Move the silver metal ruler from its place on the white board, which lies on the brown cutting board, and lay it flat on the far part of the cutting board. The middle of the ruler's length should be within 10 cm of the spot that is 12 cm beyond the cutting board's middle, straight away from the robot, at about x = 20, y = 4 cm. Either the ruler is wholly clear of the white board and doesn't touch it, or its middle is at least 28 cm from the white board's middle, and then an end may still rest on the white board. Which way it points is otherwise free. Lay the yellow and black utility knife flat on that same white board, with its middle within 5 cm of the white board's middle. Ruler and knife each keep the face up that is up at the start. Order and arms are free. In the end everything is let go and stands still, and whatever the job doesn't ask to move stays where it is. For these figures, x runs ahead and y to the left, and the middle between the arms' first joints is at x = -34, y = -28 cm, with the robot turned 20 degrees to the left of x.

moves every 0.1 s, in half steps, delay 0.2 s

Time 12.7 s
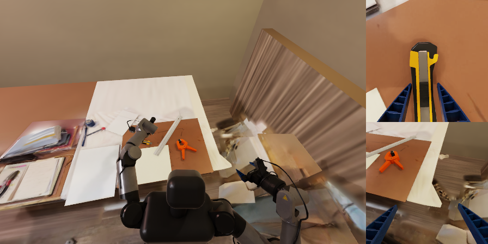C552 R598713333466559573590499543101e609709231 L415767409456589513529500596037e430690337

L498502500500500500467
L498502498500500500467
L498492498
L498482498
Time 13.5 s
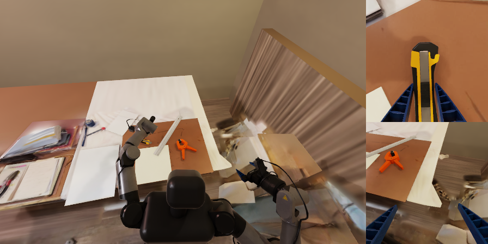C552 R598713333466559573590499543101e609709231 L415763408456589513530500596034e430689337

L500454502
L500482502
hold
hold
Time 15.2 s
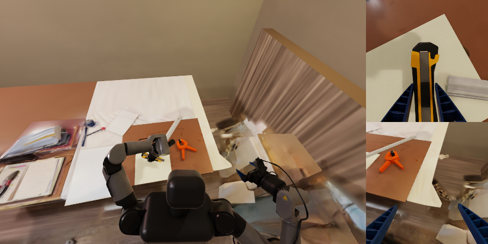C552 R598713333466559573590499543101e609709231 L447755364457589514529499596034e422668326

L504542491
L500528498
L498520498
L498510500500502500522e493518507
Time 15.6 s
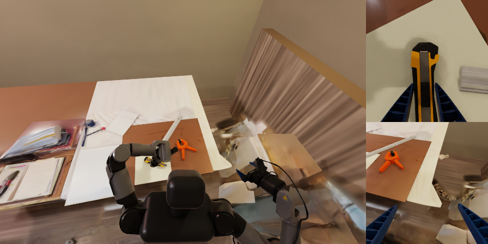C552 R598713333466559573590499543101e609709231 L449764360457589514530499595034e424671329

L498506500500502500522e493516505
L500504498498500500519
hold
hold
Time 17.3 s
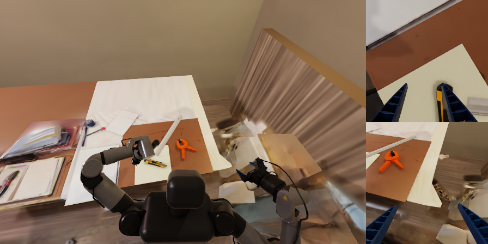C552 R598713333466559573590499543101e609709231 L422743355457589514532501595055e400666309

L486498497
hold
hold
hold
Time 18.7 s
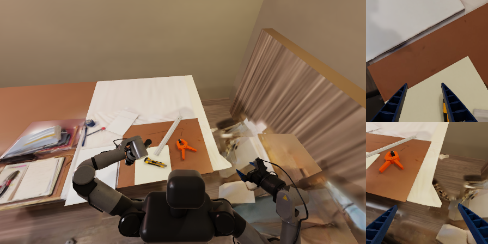C552 R598713333466559573590499543101e609709231 L415741354457589514531500595055e395666303

done
